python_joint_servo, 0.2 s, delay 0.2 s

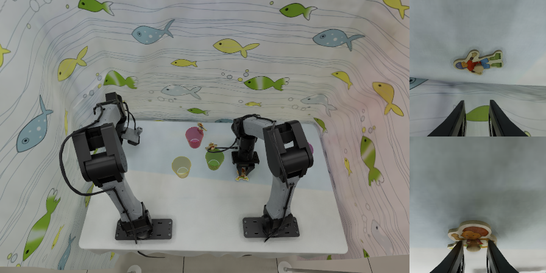R joints 15 111 64 -66 -6 15, 214 -151 20, -42 0 -91, -1 -100 1, 24. L joints 15 109 76 -52 -24 101, 333 393 73, -4 41 -91, -100 -9 0, 25. Camera -108 27 891, 50 -2 -87, -2 -100 2
right.servo_j([0.270, 1.942, 1.112, -1.160, -0.113, 0.256])
right.gripper.move(0.024)
left.servo_j([0.269, 1.910, 1.330, -0.908, -0.424, 1.769])
left.gripper.move(0.025)

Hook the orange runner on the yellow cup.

right.servo_j([0.270, 1.942, 1.111, -1.152, -0.114, 0.258])
right.gripper.move(0.014)
